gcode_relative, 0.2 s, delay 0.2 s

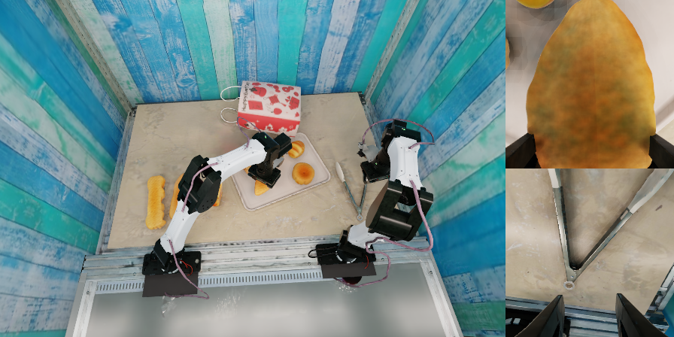R 219 -404 136, -1 0 -100, 22 -98 -1, 34. L 271 -35 61, -1 1 -100, -59 -81 -1, 59. Camera -190 11 980, 49 -1 -87, -5 -100 -2

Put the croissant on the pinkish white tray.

T2 G91 G1 X0.0 Y0.0 Z0.0 A0.0 B0.0 C0.0 S18.1
